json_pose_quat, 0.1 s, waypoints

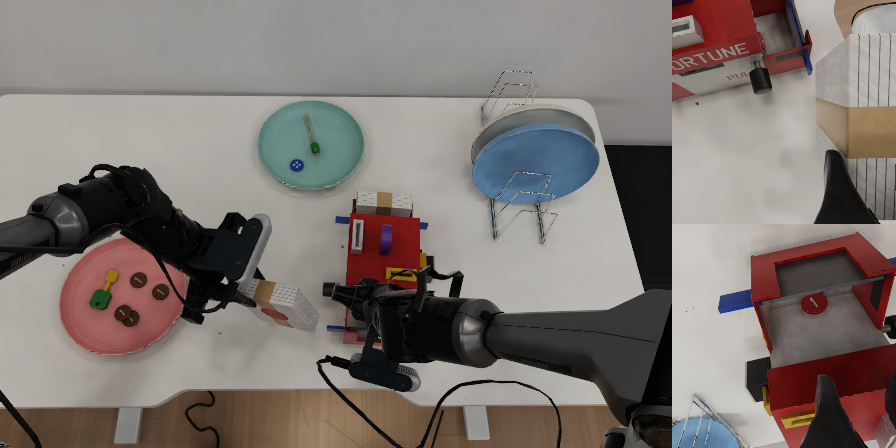R 230 -81 144, 42 0 -91, 25 96 12, 34. L 235 97 180, -15 -51 -85, -95 30 -1, 28. Camera -2 1 854, 44 -2 -90, -1 -100 2
{"right": {"position": [0.230, -0.081, 0.144], "rotation": [0.213, 0.135, 0.967, 0.031], "gripper": 0.034}, "left": {"position": [0.235, 0.097, 0.180], "rotation": [0.219, 0.568, -0.776, 0.166], "gripper": 0.028}}

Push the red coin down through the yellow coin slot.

{"right": {"position": [0.225, -0.080, 0.128], "rotation": [0.210, 0.093, 0.973, 0.013]}, "left": {"position": [0.235, 0.097, 0.181], "rotation": [0.213, 0.571, -0.776, 0.163], "gripper": 0.017}}
